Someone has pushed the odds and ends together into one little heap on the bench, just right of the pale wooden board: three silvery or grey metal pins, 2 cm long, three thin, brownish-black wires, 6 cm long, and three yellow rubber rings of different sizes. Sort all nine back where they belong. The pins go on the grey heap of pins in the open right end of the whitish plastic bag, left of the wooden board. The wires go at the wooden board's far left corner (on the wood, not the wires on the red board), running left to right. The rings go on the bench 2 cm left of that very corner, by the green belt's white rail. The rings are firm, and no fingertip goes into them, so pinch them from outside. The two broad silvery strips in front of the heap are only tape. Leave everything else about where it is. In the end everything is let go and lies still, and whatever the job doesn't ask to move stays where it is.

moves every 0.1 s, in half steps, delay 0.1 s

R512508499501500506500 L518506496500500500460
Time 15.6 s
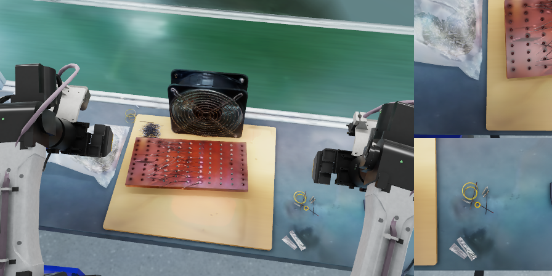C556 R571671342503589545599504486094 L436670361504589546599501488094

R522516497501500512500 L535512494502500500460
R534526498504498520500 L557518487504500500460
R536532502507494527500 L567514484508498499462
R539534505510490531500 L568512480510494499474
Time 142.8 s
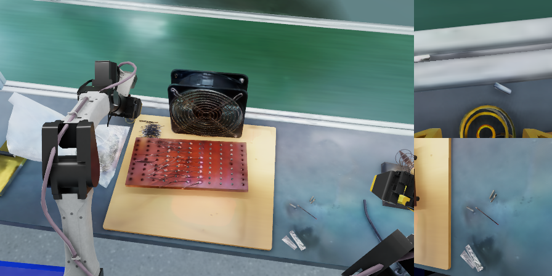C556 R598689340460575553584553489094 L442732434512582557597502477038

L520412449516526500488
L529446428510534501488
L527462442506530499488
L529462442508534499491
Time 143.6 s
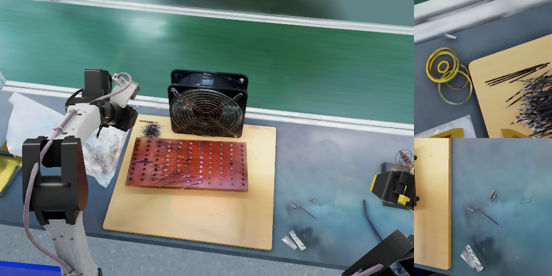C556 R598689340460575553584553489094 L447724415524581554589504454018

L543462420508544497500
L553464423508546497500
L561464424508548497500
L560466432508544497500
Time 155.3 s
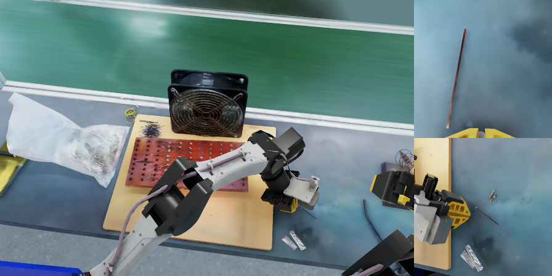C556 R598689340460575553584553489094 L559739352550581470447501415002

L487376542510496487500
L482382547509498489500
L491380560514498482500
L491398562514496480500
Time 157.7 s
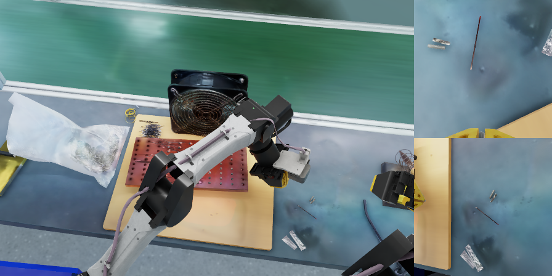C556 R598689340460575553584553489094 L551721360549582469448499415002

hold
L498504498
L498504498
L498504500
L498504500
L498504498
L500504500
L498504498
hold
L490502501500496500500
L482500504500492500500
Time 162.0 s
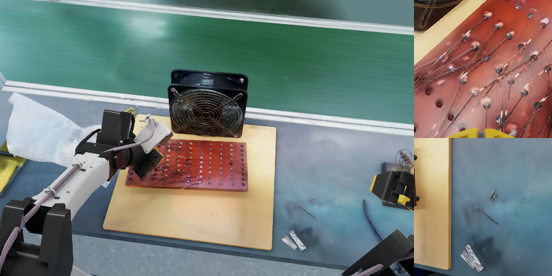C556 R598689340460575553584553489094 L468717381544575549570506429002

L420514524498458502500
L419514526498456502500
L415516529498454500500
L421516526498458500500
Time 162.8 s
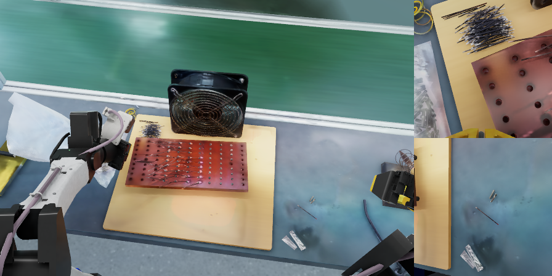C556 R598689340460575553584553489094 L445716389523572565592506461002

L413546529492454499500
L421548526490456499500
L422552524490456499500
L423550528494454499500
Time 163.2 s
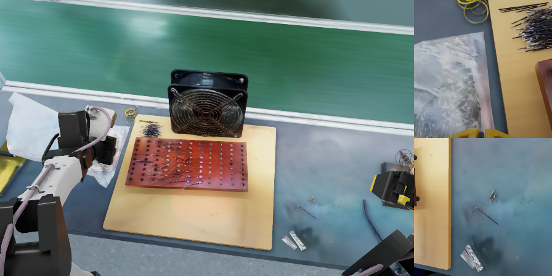C556 R598689340460575553584553489094 L435720392512572568597504478002

L432558522490462499500
L447570511482470498500
L464570504480480498500
L474560505482486500500
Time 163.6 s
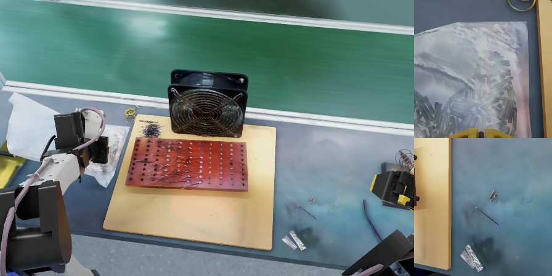C556 R598689340460575553584553489094 L428728394505576565600502490002

L481548506486488502500
L481538508490490503500
L481532508492490503500
L483532508492490503500
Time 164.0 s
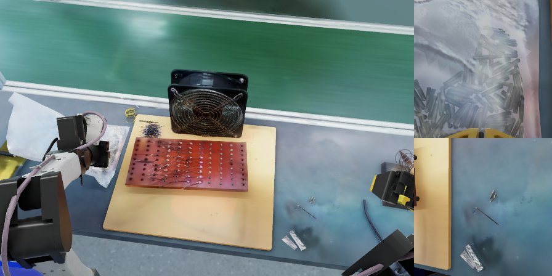C556 R598689340460575553584553489094 L428732393505579561600500491002

L483534508490490503500
L483534508490492503500
L483534508490492503500
L483530510492492503500
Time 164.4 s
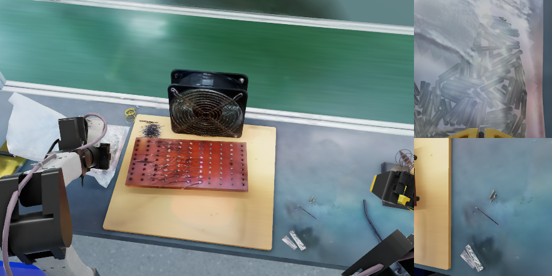C556 R598689340460575553584553489094 L428735392506581559600500491002

L481524512494492503500
L481518512497492504500
L481514512497492504500
L481512512497492504500
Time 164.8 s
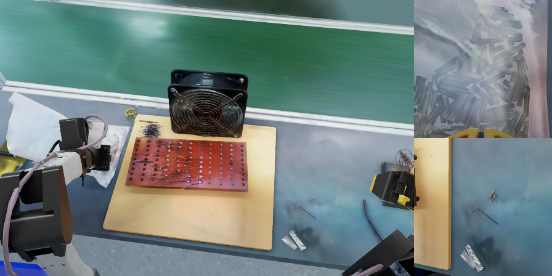C556 R598689340460575553584553489094 L428737392506582558600499491002

L482512514497492504509
L482512514497492504509
L485512508497492504507
L488508503498494502500
L494504503
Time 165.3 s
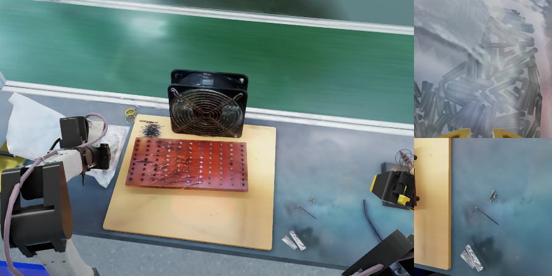C556 R598689340460575553584553489094 L426738393503582557600501494011

L496502502
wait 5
L500480502506500501500
L500460504510500501500
L501420510523500503500
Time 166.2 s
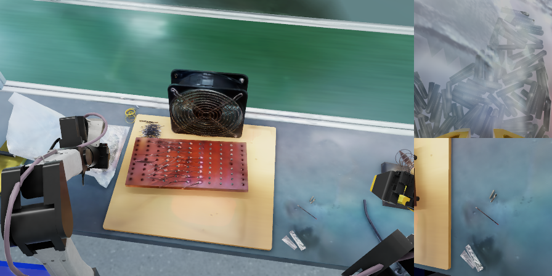C556 R598689340460575553584553489094 L425738394502582557600501495011

L502380514535500506500
L528384501531506504514
L556416481519510504514
L561460470506510501506
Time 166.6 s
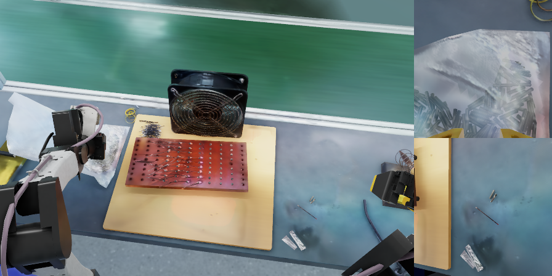C556 R598689340460575553584553489094 L427721396500572570600505495024

L574490461498512500500
L579500454496512500500
L589500451494514501500
L564498460496510500500
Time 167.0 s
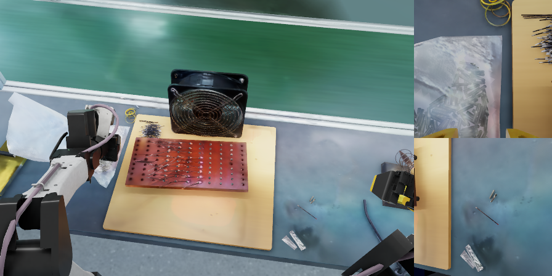C556 R598689340460575553584553489094 L439719392505573569599505487024

L560498464496510500500
L568502459496510500500
L583502456496514500500
L585500455496512500500
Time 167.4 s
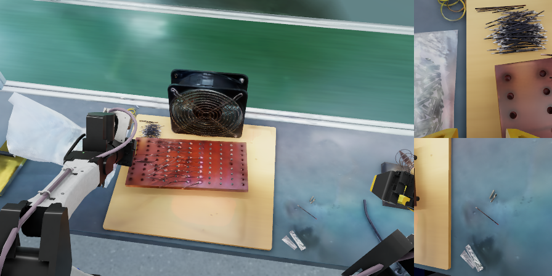C556 R598689340460575553584553489094 L451719389510573567598505480024

L583500457494512503500
L579500458494510503500
L578496464496510500500
L579490470500510500500
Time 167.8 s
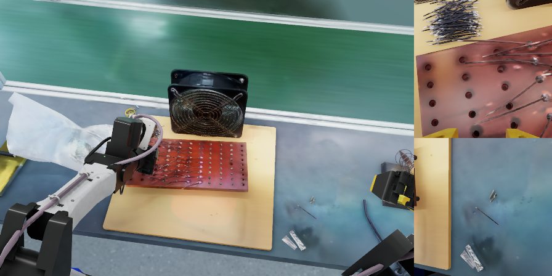C556 R598689340460575553584553489094 L465720383514576563596506472024

L581488474500510500500
L584486478500510500500
L584490480498510500500
L586496475496510500500
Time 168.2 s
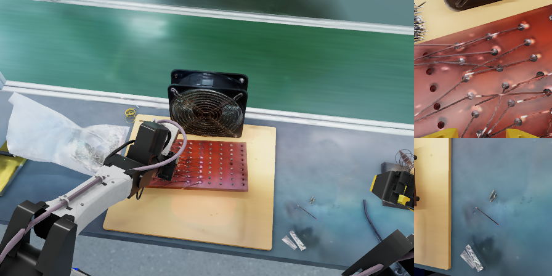C556 R598689340460575553584553489094 L478719379518577561594505465024

L560496481498506500500
L560494483498506500500
L566494482498508502500
L586494477498512502500
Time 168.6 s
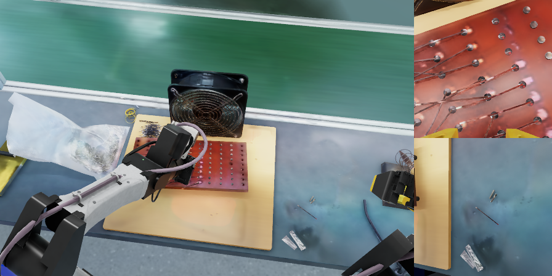C556 R598689340460575553584553489094 L489720377521578559592505461024

L562494480498510500500
L562494480498508500500
L568494478498508500500
L587496473496512500500
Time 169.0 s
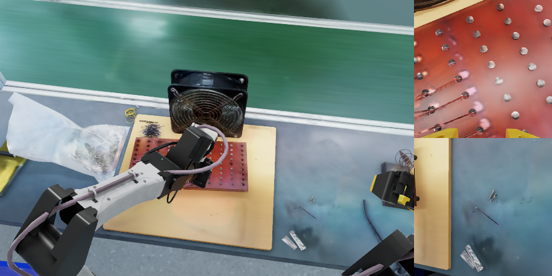C556 R598689340460575553584553489094 L501719374524579556589505455024

L564496478498510500500
L562496480498510500500
L568496478498510502500
L585496473496514502500
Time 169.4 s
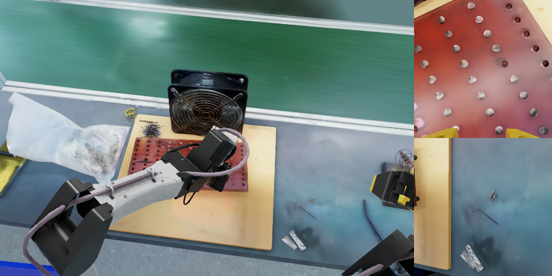C556 R598689340460575553584553489094 L512719371527580553586504450024

L564496476498510502500
L564496478498510500500
L570498475498510502500
L581500474496512500500
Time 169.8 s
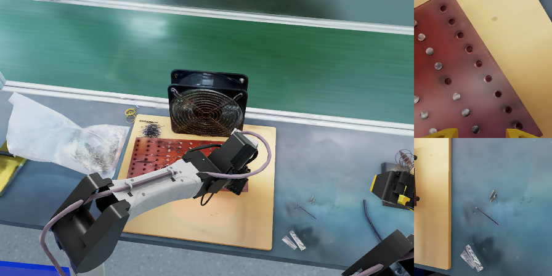C556 R598689340460575553584553489094 L523719369529581550583504445024

L585504469496514502500
L585506469496514500500
L577504470496514500500
L577508468496514502500
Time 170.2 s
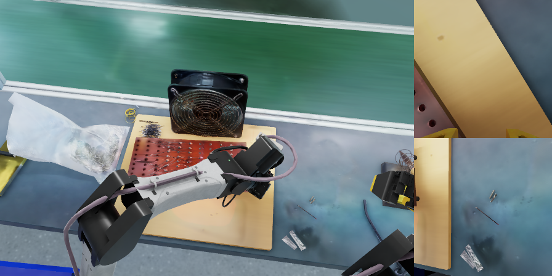C556 R598689340460575553584553489094 L537721366532582547579503439024

L581510468496514500500
L573510469496514500500
L571518467494514501500
L567518470494514501500
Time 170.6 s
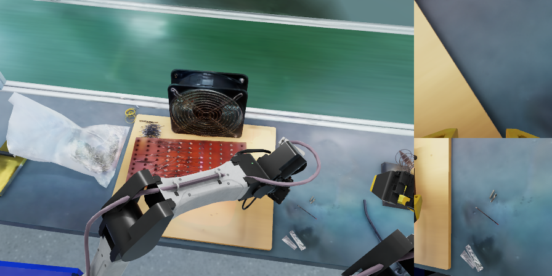C556 R598689340460575553584553489094 L548723363534583544576504435024

L567520468494514501500
L554524467494512501500
L545524470496508500500
L535526474496506500500
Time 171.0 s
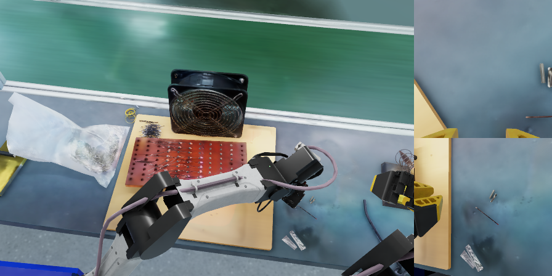C556 R598689340460575553584553489094 L557726361535584542573503432024

L529522476
L526516481
L524512483
L524510483
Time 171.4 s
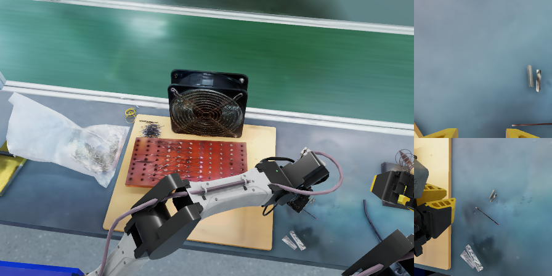C556 R598689340460575553584553489094 L560730361535584541573503432024

L524512481
L524512481
L520508481
L516504484
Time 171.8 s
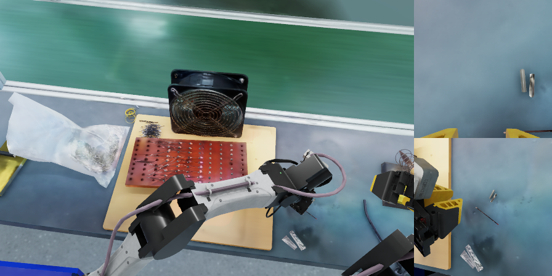C556 R598689340460575553584553489094 L561732360535585540573502431024

L512500486
L512498486
L512498486
L512498486
L509500489
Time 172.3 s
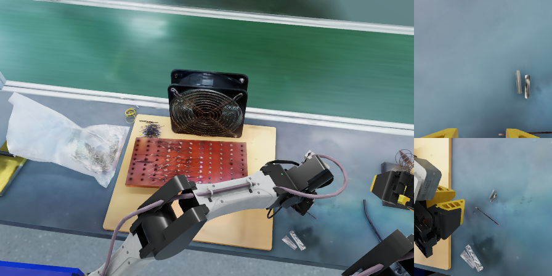C556 R598689340460575553584553489094 L563731359536584540572502431024

L503502494
hold
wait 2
L519510504500500498500
L535518508501500496500
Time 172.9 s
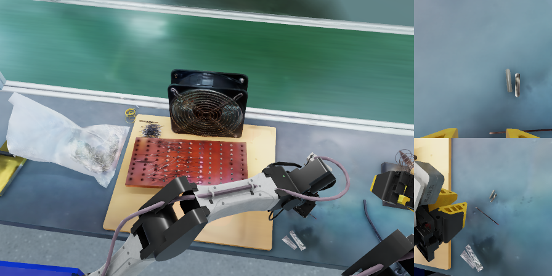C556 R598689340460575553584553489094 L564732358537584540572502430024

L550530510501500496500
L551532508501500496500
L543524507501500496500
L527520505
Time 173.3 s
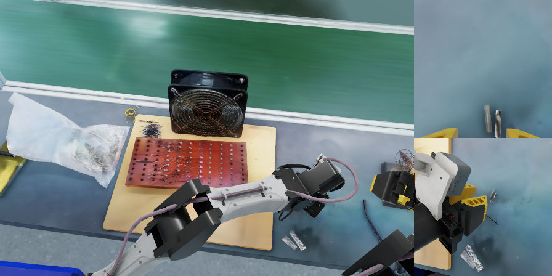C556 R598689340460575553584553489094 L572737360539583540571501430024

L515520504
L506514503
L500518500500500504500
L498516498
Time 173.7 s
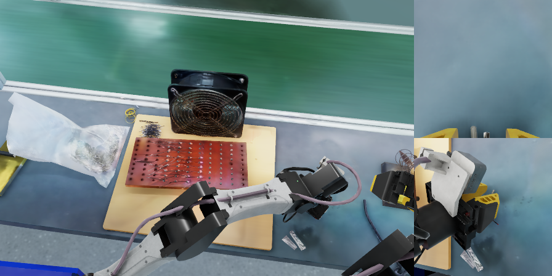C556 R598689340460575553584553489094 L574740361539582540571500430024

L498518498499500504500
L496514499
L496516499
L494516499499500504500
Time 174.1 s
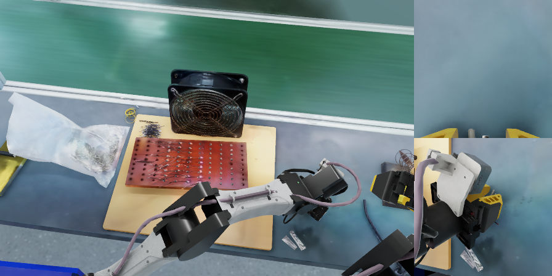C556 R598689340460575553584553489094 L574742360539583540571501430024

L494520499
L494522499499498506500
L494516499
L494514499
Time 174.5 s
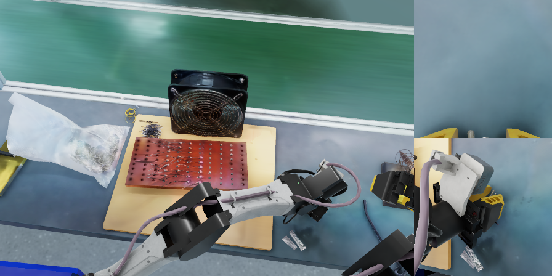C556 R598689340460575553584553489094 L575743361538583540571501430024

L492514497
L492514497
L492514497
L492514497
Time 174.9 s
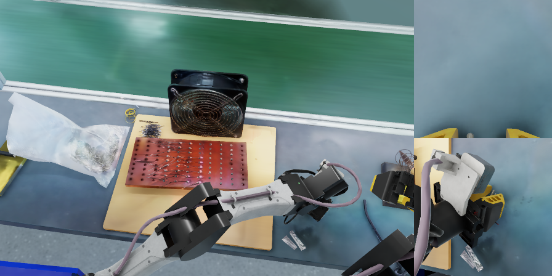C556 R598689340460575553584553489094 L575743361538583541572501430024

L492514497
L492514497
L492512497
L494512497
L494512497
L494512499
L496512499
L496512497
L496512499
L496510499
L496510499
L496510499
L496510499
L496510499
L496510499
L496510499498502502494
L496510499498502502494
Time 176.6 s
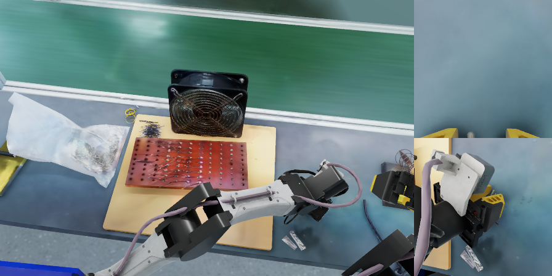C556 R598689340460575553584553489094 L574743361538583541572502431022

L496510499498502502488
L496510499498502502490
L496510499498500502492
L496510499498500502495
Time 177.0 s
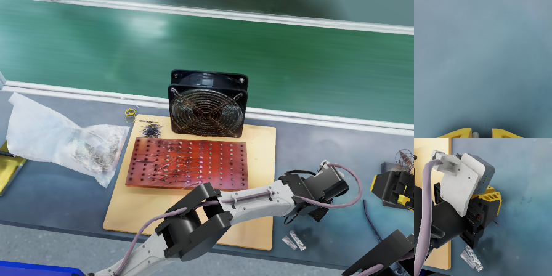C556 R598689340460575553584553489094 L575743360538583541572502431006

L494510499498502502495
L494510501
L494510499
L494510499498500502504
L496500500498500500500
L498490500500500498500
L500472502501502496500
L502452502503502492500
L504426503504500487500
L509400505506500483500
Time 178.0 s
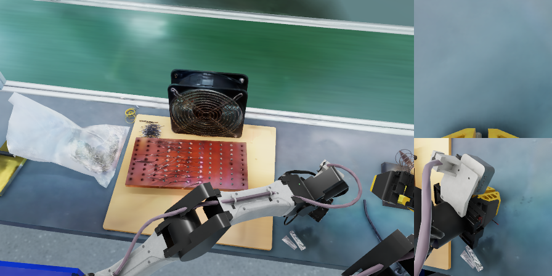C556 R598689340460575553584553489094 L574743360537583541572502431005

L511378505507500479500
L513356506511502472500
L517358508511502472500
L526358511512502470500
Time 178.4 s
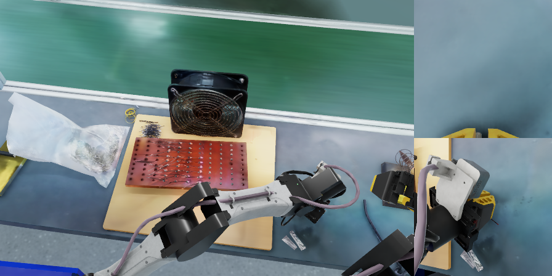C556 R598689340460575553584553489094 L571743359535585540572503430005

L516356502509500477500
L503354494506500481500
L510354499507500479500
L527356505511500472500
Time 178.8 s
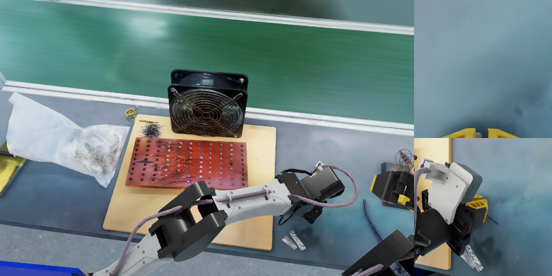C556 R598689340460575553584553489094 L568740357532587538572504431005

L524362501511502474500
L516366496509502477500
L513360494509502477500
L513358492509502477500
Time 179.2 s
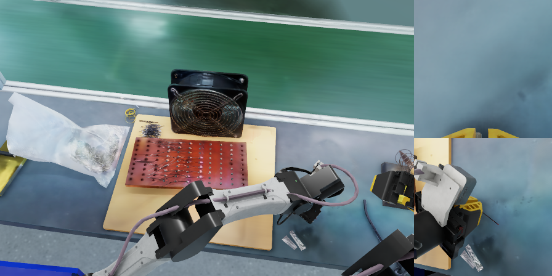C556 R598689340460575553584553489094 L566739356529588537572506430005

L517364494509500477500
L517370494509500477500
L515376494509500477500
L516372496509500477500
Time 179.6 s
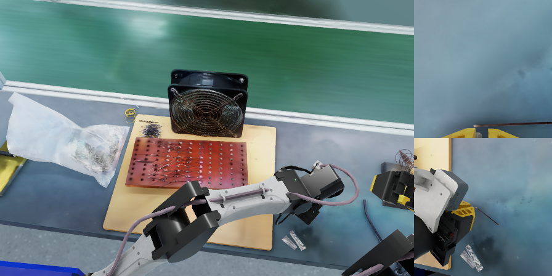C556 R598689340460575553584553489094 L564737354527589536571507430005

L518372498509500477500
L524374501511500474500
L529376505512500470500
L531374506512500470500
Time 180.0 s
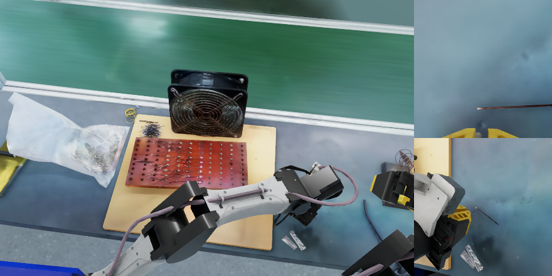C556 R598689340460575553584553489094 L562737353525590535571507430005

L531374506512500470500
L531376508512500470500
L531376508512500470500
L529384507513500472500
